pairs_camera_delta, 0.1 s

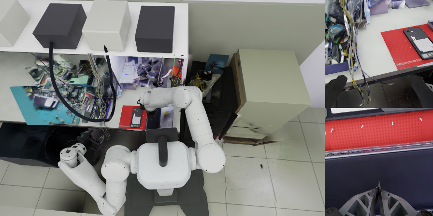R -71 65 1341, 3 47 88, 21 -87 45, 4. L -412 158 1176, 27 -41 87, 94 29 -16, 82. Camera 1257, -2 -47 -88

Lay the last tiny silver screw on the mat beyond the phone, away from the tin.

R: position x=-27 y=+6 z=-1 rotation rx=+0.4 ry=-3.4 rz=+0.3 grip=-4
